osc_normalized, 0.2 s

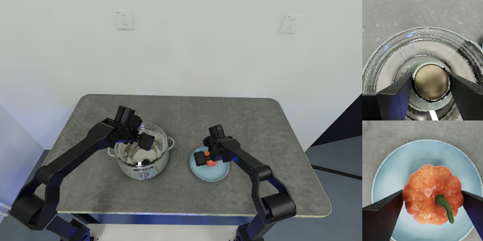R 359 -205 69, 37 9 -93, 27 -96 1, 71. L 387 125 190, 55 -25 -79, -41 -91 1, 41. Camera -100 -50 848, 67 -1 -74, 1 -100 2

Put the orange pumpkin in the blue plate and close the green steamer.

[0.004, 0.010, -0.069, 0.000, 0.000, 0.000, 0.29, -0.003, 0.002, -0.034, 0.000, 0.000, 0.000, 1.00]
